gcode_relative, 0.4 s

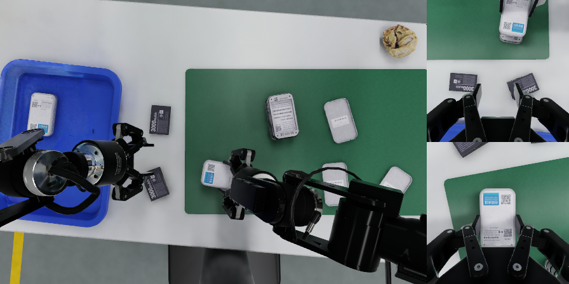R 237 7 61, 5 34 -94, 99 -14 0, 59. L 271 172 108, 1 -34 -94, -100 -3 0, 56. Camera 307 31 695, 1 1 -100, 4 -100 -1

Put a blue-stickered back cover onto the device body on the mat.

T1 G91 G1 X0.5 Y0.3 Z-20.8 A0.0 B0.0 C0.0 S53.4
T2 G91 G1 X0.0 Y0.0 Z0.0 A0.0 B0.0 C0.0 S55.7
